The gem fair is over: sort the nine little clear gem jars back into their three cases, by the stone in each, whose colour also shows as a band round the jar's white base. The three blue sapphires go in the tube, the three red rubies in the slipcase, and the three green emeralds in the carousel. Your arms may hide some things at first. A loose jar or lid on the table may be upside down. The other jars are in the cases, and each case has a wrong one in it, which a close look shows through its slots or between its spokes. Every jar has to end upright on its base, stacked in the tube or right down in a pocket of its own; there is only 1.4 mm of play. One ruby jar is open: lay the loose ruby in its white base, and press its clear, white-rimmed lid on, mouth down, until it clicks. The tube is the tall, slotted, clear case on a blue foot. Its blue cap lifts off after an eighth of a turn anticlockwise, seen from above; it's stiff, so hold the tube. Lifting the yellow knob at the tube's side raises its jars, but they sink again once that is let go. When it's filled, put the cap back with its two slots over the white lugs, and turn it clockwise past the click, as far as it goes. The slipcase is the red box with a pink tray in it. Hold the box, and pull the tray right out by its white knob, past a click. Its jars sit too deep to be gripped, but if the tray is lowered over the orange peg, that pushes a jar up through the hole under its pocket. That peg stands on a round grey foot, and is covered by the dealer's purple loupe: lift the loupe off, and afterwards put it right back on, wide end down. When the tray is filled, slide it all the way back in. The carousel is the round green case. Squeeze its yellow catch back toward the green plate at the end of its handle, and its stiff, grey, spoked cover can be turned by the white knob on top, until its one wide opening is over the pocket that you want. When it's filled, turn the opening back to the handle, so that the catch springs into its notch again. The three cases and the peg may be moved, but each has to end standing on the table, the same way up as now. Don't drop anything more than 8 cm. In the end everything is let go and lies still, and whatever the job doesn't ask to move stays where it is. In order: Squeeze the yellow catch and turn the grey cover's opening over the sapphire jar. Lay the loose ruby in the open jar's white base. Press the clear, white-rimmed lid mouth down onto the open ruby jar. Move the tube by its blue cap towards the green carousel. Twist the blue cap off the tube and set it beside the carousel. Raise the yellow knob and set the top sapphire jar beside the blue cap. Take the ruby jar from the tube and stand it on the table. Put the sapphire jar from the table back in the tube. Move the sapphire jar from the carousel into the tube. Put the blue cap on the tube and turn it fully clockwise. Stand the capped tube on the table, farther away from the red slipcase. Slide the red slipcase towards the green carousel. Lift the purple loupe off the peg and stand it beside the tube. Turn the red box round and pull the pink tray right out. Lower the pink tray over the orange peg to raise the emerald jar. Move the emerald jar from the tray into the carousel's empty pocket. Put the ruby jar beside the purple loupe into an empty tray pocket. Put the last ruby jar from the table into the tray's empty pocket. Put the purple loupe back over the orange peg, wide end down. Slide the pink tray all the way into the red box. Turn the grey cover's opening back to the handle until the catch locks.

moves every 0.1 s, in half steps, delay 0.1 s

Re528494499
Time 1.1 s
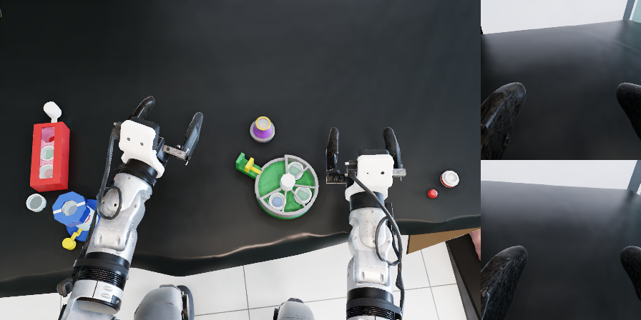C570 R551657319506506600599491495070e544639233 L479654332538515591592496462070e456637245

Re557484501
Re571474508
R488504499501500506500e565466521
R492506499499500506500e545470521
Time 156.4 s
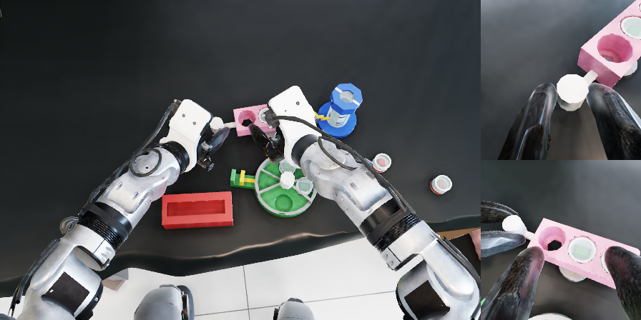C570 R514655325457554572586499551045e557619257 L496668330552555565579498438022e451627260

L500488496489500507490
L499488494489500507490
L497492494491500505490
L497496494493500505490
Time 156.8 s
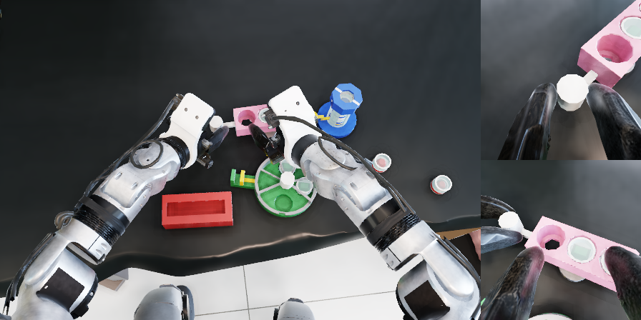C570 R514655325457554572586499551045e557619257 L495666329550561562578499438022e450626261

L498498496
hold
hold
hold
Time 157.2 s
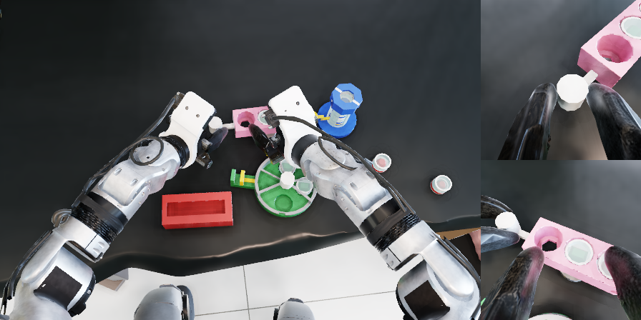C570 R514655325457554572586499551045e557619257 L495666328549563560578499438022e450625262

hold
hold
L500500502
L500504502
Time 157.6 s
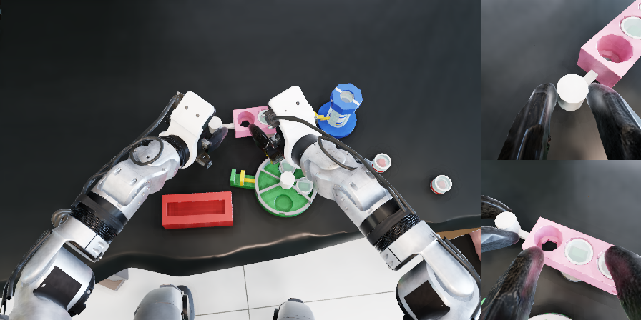C570 R514655325457554572586499551045e557619257 L495666328549563560578498438022e450625262

L500506502
L500508502
L502508502
L502512500
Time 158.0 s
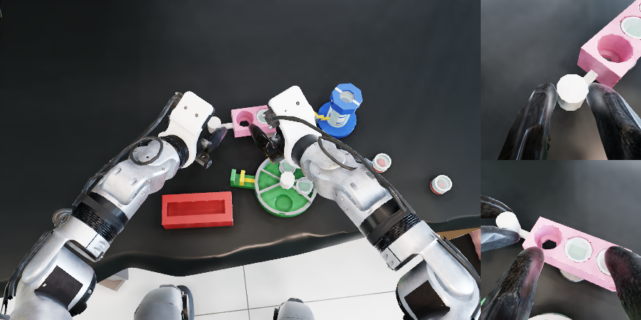C570 R514655325457554572586499551045e557619257 L495667329548563561579498439022e450625262

L504516500
L502518498
L500520498
L500514498
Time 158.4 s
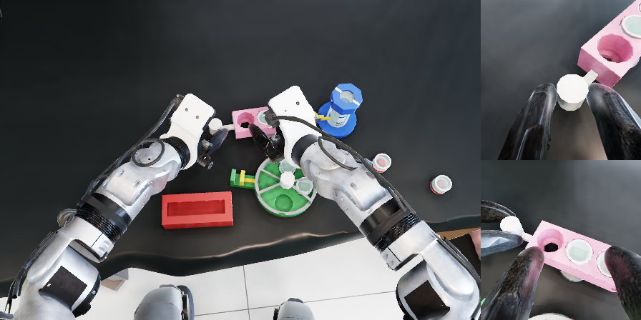C570 R514655325457554572586499551045e557619257 L495669329549562561579497439022e451626262

L500512498
L502506498
L502506498
L502504498
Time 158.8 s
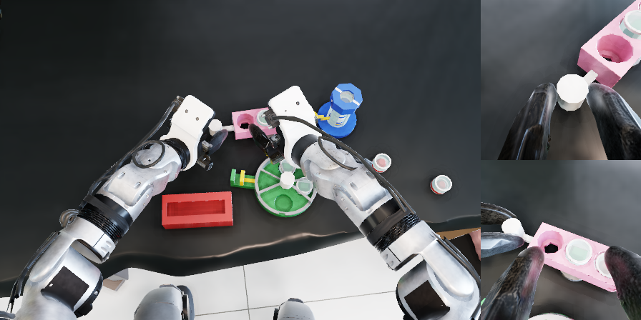C570 R514655325457554572586499551045e557619257 L495670329549563561579497439022e452626262

L502504498
hold
hold
hold
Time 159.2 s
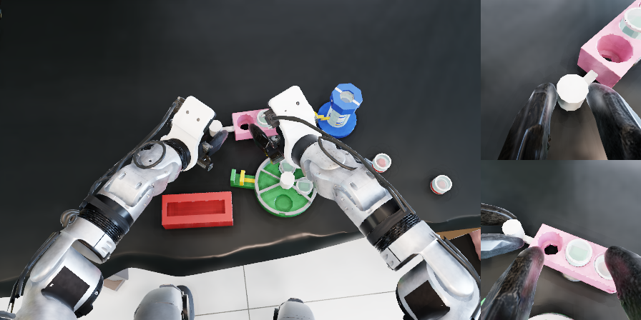C570 R514655325457554572586499551045e556619257 L495671329549563561579498439022e452626262

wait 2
R499512512 L500502500
R499524522 L500506500
R500532532 L500504500
R504532536502502498500
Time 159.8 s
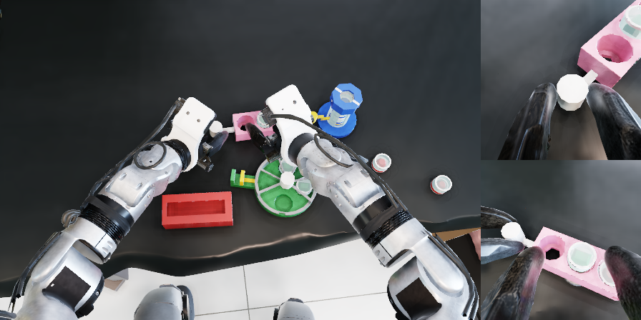C570 R513658327456554572586501552045e553620258 L495671329549563560579498439022e452626262

R507528525
R512524515
R509520507
R503520506
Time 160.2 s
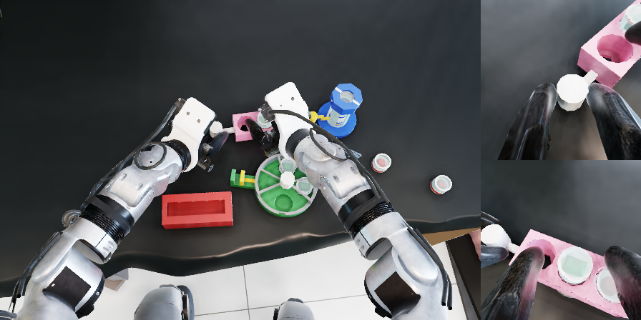C570 R513663330457554573586501550045e548621260 L495671329549563560579498439022e452626262

R502512504
R504506502
R502500502502500496460
R502500502500500496460
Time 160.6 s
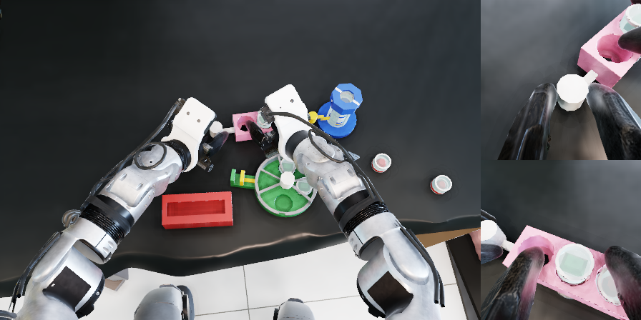C570 R513665331457554573587501550029e547621261 L495671329549563560579498438022e452626262

R500500500500498498471
R500500500500498498473
R500500500502498498473
R500500500502500498473
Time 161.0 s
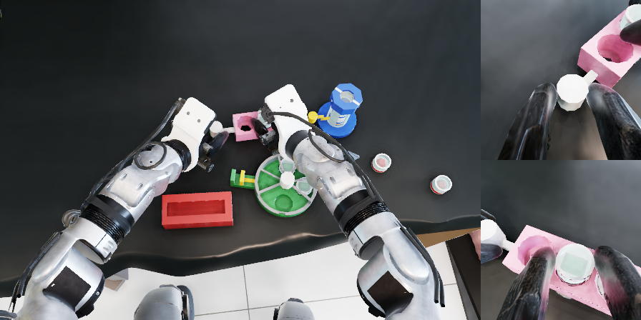C570 R513665331457554573586500551027e547621261 L495671329549563560579498438022e452626262

R500486500
R500474500
R498464500
R496460502
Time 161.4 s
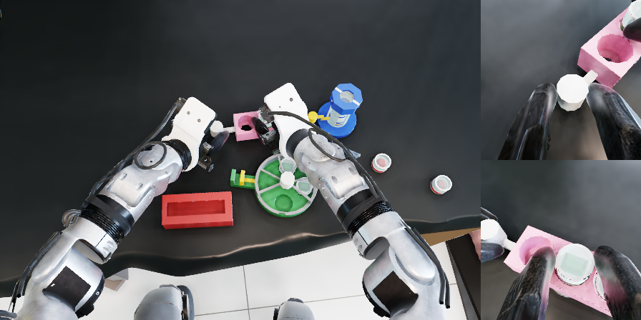C570 R514662330458555573586498551027e550621259 L495671329549563560579498438022e452626262

R503456459503518508490
R508454414505534509490
R505460371499546508490
R495464358493552505490
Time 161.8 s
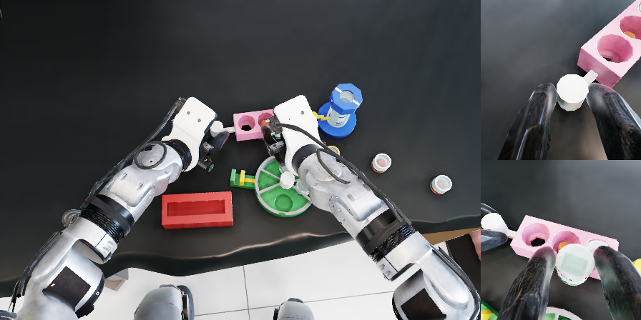C570 R517658318472554579594498534027e557624251 L495671329549563560579498438022e452626262

R507476356488558501490
R516484359486558500490
R515528387480546500490
R512570412474532501490
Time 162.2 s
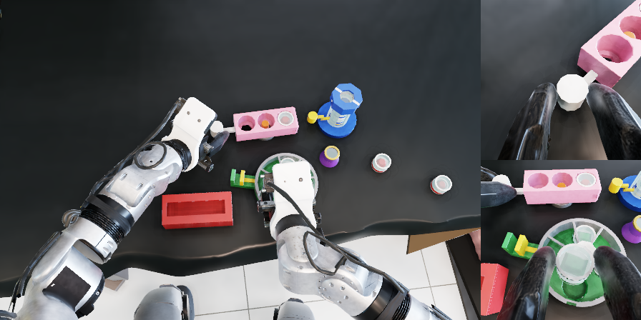C570 R519657294500562578600499501027e558632238 L495671329549563560579498438022e452626262

R508560451482516500490
R506530479492508499490
R501506492
R499506492
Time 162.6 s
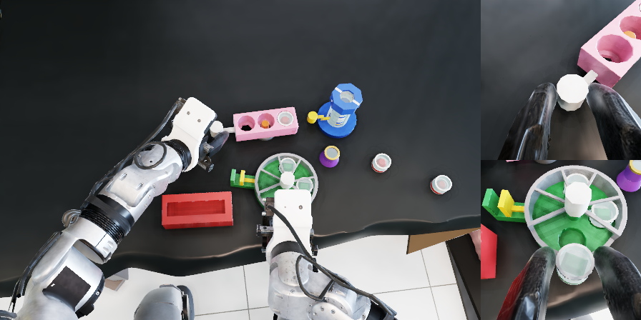C570 R520664289505568573600499494027e556635233 L495671329549563560579498438022e452626262

R497504492
R497504492
R497504494
R500502496
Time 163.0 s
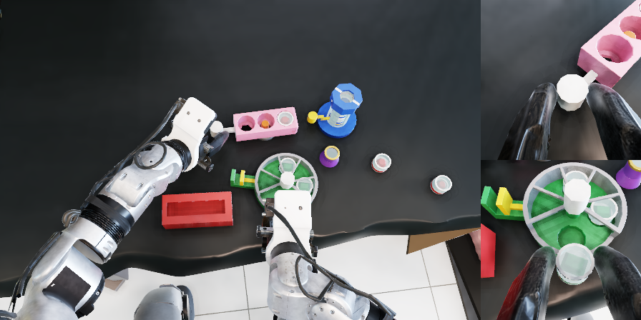C570 R520664289506568573600499493027e556635232 L495671329549563560579498438022e452626262

hold
hold
hold
hold
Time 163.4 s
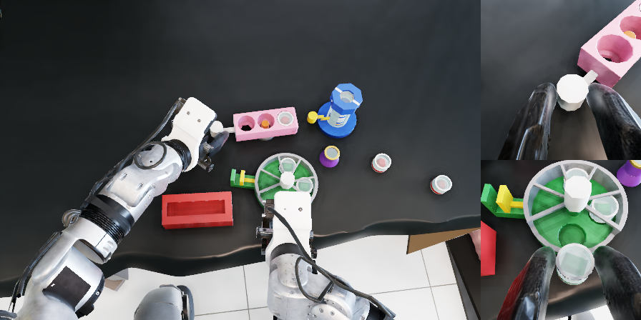C570 R519664288505569572600499493027e556635233 L495671329549563560579498438022e452626262

R502502516
R504504532502500500490
R507508543
R509510543500500502490
R508508531
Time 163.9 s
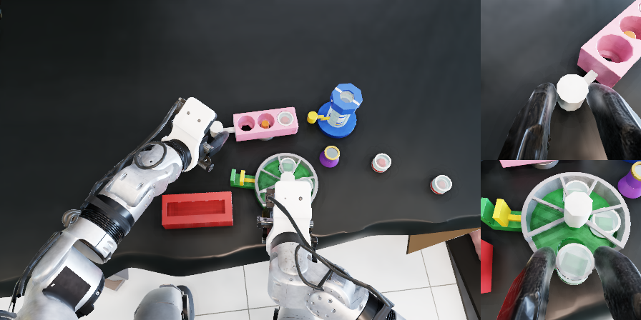C570 R520665294505567574600499493027e555634235 L495671329549563560579498438022e452626262

R504510516
R501510506
R498510504
R500512504
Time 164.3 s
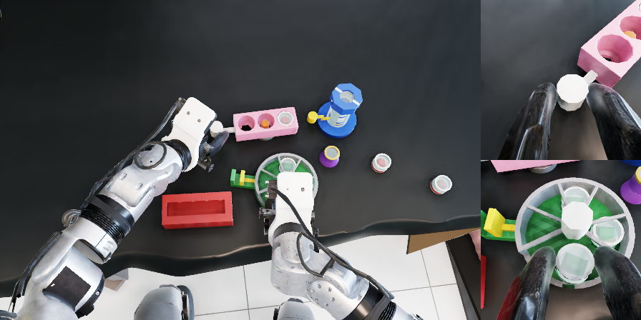C570 R521666296505568573600500493027e555634236 L495671329549563560579498438022e452626262

R500514502
R502514502
R500510504
R501506506
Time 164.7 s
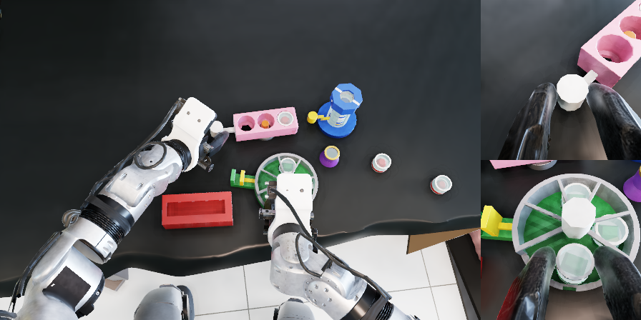C570 R521668296505568573600500493027e554635236 L495671329549563560579498438022e452626262

R501504508
R501502510
R503500506512500499490
R500498504522500497490
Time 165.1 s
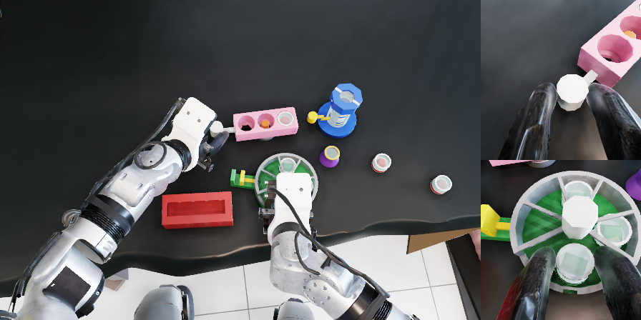C570 R521669297505567574600500493027e554635235 L495671329549563560579498438022e452626262

R500496502528500497490
R500494502530500497490
R500500500520500498490
R500504500510500499490
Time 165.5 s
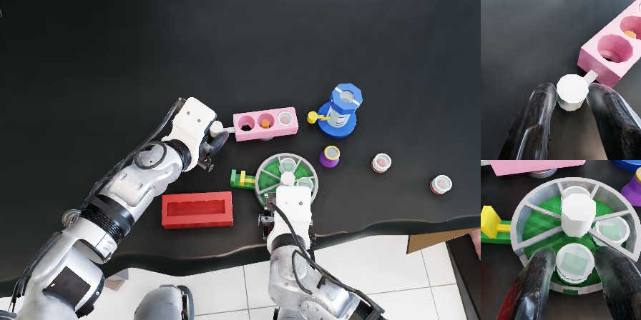C570 R521669296506555583600500493027e554636232 L495671329549563560579498438022e452626262

R500504502
hold
hold
hold
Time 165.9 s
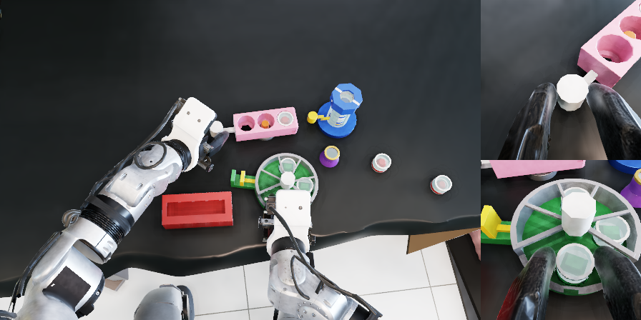C570 R521670296506554584600500493027e554636231 L495671329549563560579498438022e452626262

R500502500502500500517
R500502500502500500517
R500500500500500500514
hold
hold
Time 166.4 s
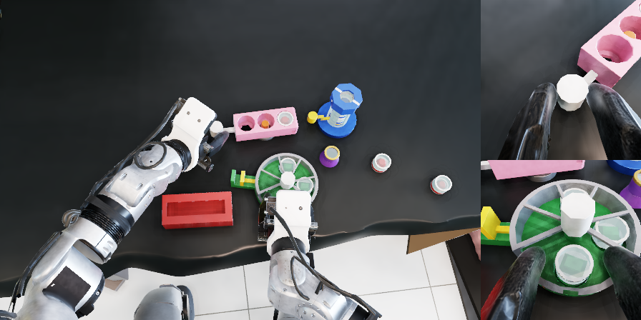C570 R521670296506554584600500493043e554636231 L495671329549563560579498438022e452626262

hold
hold
R498476496
R499452490
R547450486502500500500
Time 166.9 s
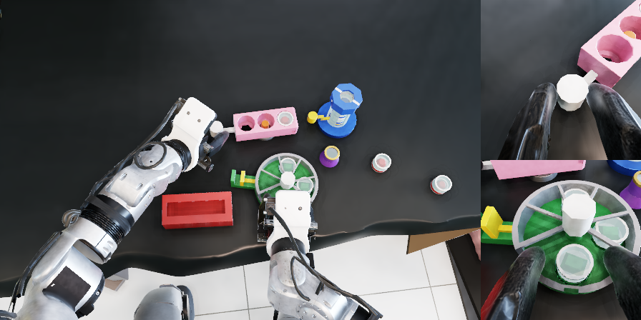C570 R521667295506554584600500493043e557634229 L495671329549563560579498438022e452626262

R595462485504498500500
R620476494
R612474507507498505500
R605484538509500505500
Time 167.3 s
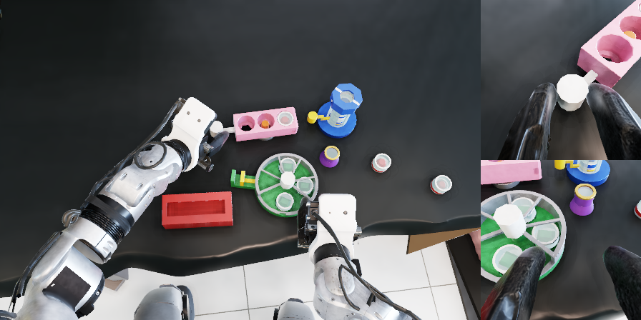C570 R540662293506553584600497495043e567627226 L495671329549563560579498438022e452626262

R604496562508500503500
R607508586506502501500
R610514596504504500500
R578512563502506500500
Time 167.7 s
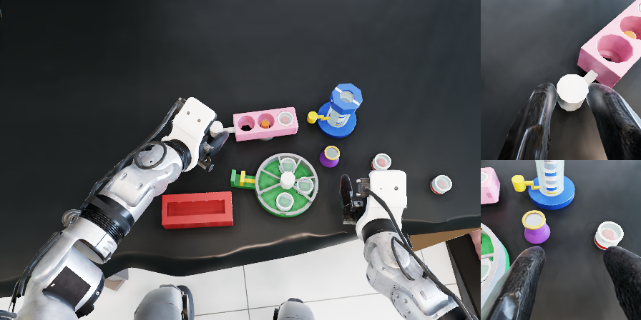C570 R555663307503550587600499498043e571622228 L495671329549563560579498438022e452626262

R547510523500506500500
R525500503
R517494504
R515494504
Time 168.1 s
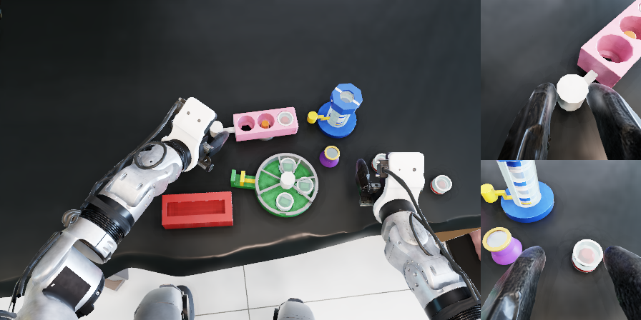C570 R559665309503551586600500497043e570623231 L495671329549563560579498438022e452626262

R515492504
R512494503
R508496501
R504498502
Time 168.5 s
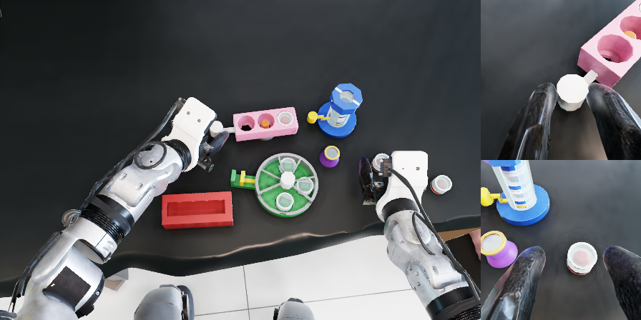C570 R561664309504550587600499495043e570623232 L495671329549563560579498438022e452626262

hold
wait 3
R510512513
R517526526
R516530520
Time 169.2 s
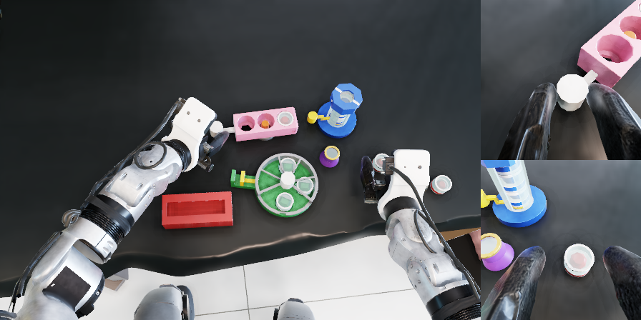C570 R562666312505549587600501494043e569623233 L495671329549563560579498438022e452626262

R509528507
R502524502
R496520504
R496512504
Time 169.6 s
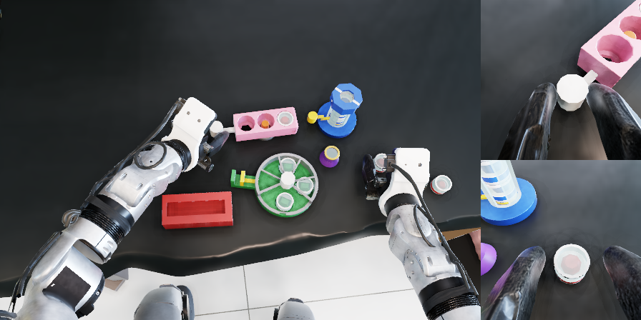C570 R564670313505550586600500494043e567625235 L495671329549563560579498438022e452626262

R496504502
R496500502500498498460
R494500503500498498460
R494500501500498498472
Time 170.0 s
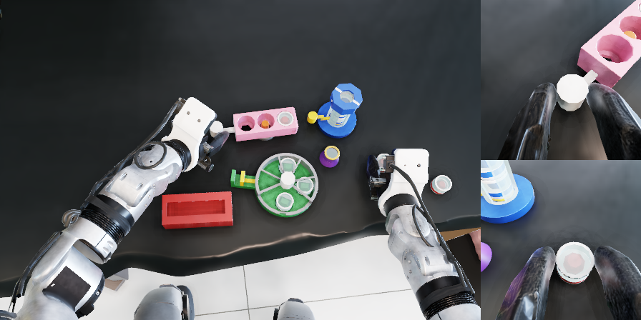C570 R564671313506550586600500494027e566626235 L495671329549563560579498438022e452626262

R494500501500498498474
R494500501500498498474
R496500500500498498474
R496482500
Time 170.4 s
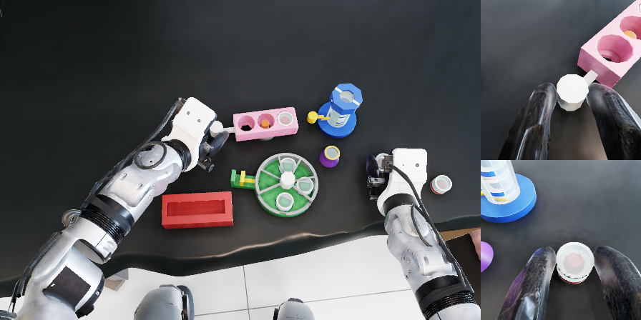C570 R563671313505550586600499494027e567625235 L495671329549563560579498438022e452626262

R498464500
R455452509500488502490
R411452516498478504490
R384452520496470502490
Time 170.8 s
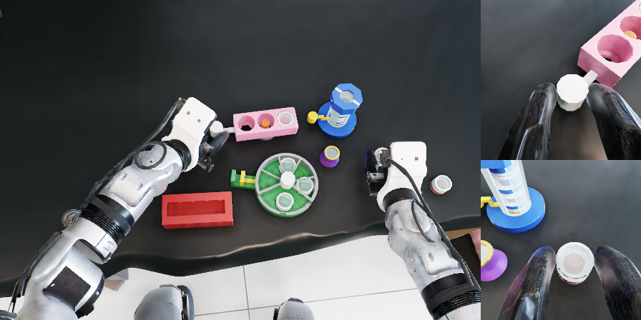C570 R559665314502550587600497499027e568623236 L495671329549563560579498438022e452626262

R379454518496468500490
R377470514492466499490
R375480515488466499490
R377500514482466498490
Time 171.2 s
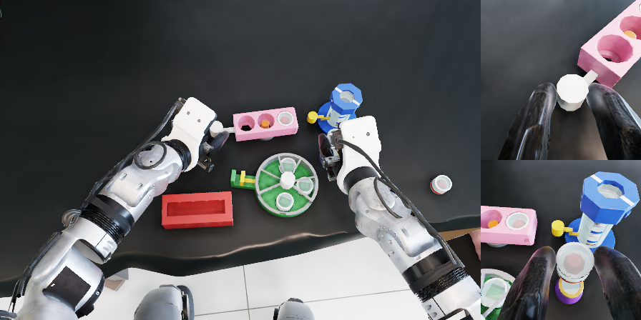C570 R538656319484551585598497520027e566622243 L495671329549563560579498438022e452626262

R377514514479466496490
R381526514475468495490
R385530516475468493490
R432524508483480494490
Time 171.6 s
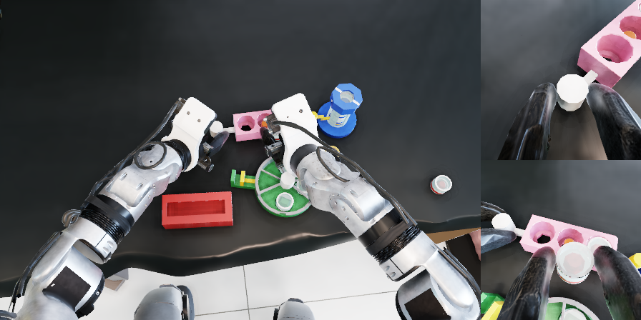C570 R514656322467559573591499542027e556621255 L495671329549563560579498438022e452626262

R482518502491494495490
R506508499
hold
hold
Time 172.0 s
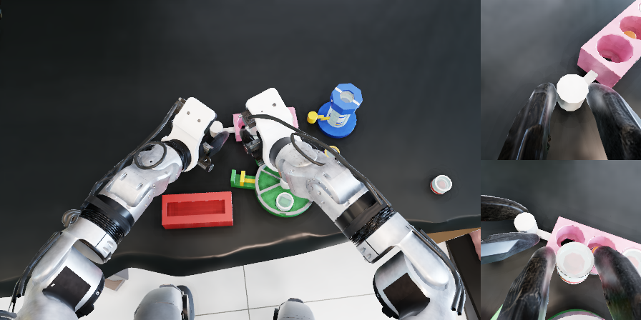C570 R509659323464564568588499547027e550620260 L495671329549563560579498438022e452626262

hold
R490502517
R482506532
R482506538
R492506533500502500490
R498508520
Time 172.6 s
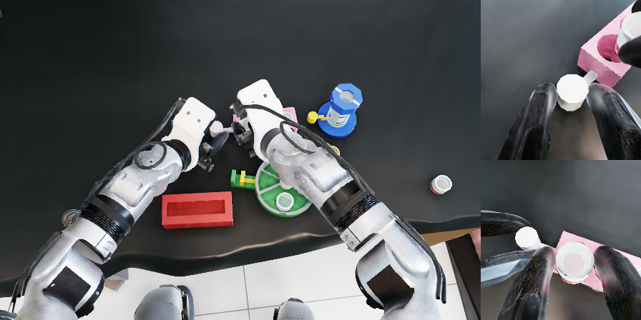C570 R505660328464565567588501547027e545619263 L495671329549563560579498438022e452626262

R501508510
R501508506
R496506504
R496504504
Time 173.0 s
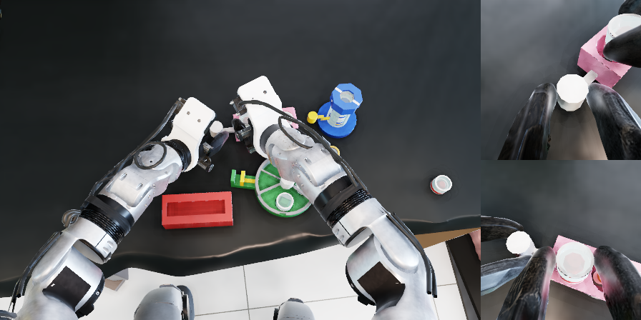C570 R505662329464565567589501546027e543618264 L495671329549563560579498438022e452626262

R497502506
R497502506
R497500506
R498498504510498503490
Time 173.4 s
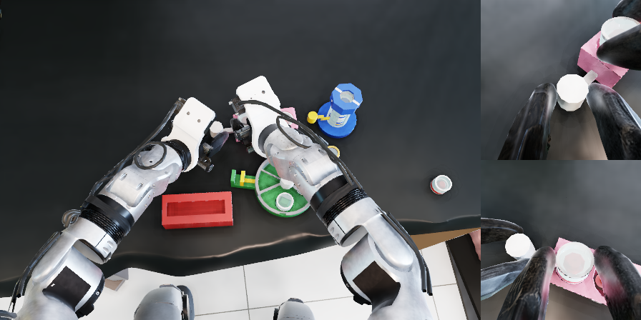C570 R505663329464565567589501546027e542619264 L495671329549563560579498438022e452626262

R500496502519498508490
R498494500525498511490
R498492500528498513490
R498496500521498508490
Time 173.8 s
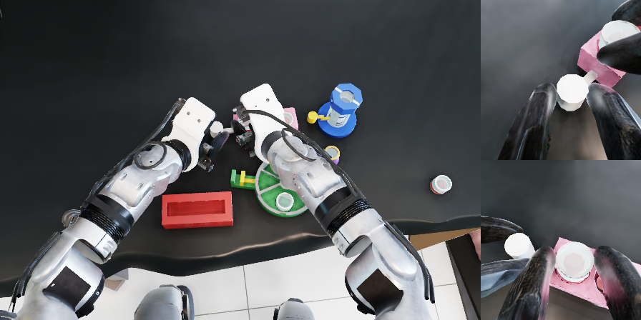C570 R505664329460555574588502547027e544622261 L495671329549563560579498438022e452626262

R498498502512498503490
hold
hold
hold
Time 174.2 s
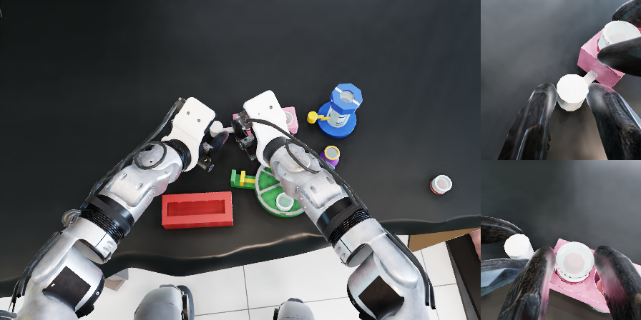C570 R505663329459550576588501547027e544624259 L495671329549563560579498438022e452626262

hold
R500500500500500500517
R500500500500500500518
R500500500500500500514
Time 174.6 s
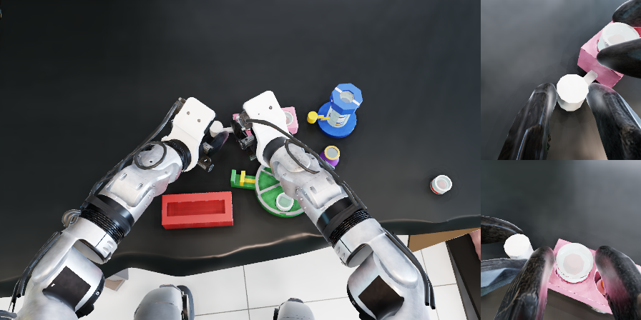C570 R505663329459550576588500547042e544624259 L495671329549563560579498438022e452626262

hold
hold
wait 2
R501476494
R503452492
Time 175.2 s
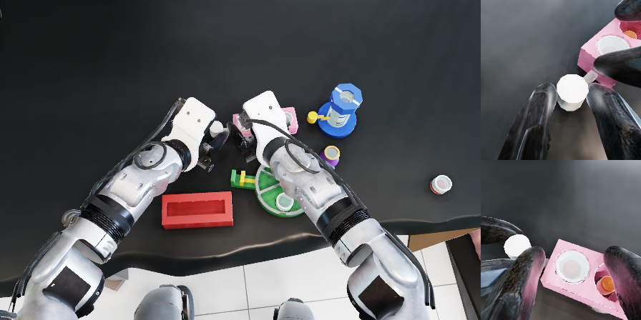C570 R506663329460550577588499547043e547623258 L495671329549563560579498438022e452626262

R541462473496508502500
R582488458495516505500
R609498453495522505500
R608496455496522504500
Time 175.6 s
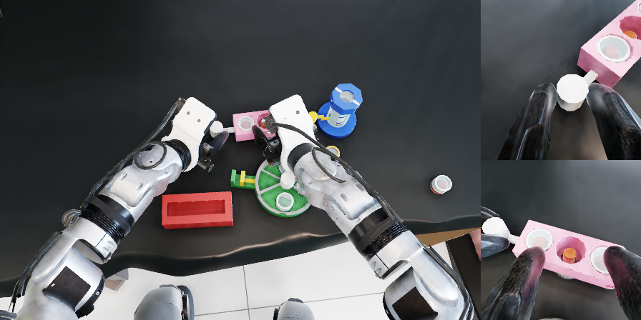C570 R521661323469553579592498538043e557623252 L495671329549563560579498438022e452626262

R608494459496524504500
R612494461496524504500
R616494462498524504500
R618494460498524504500
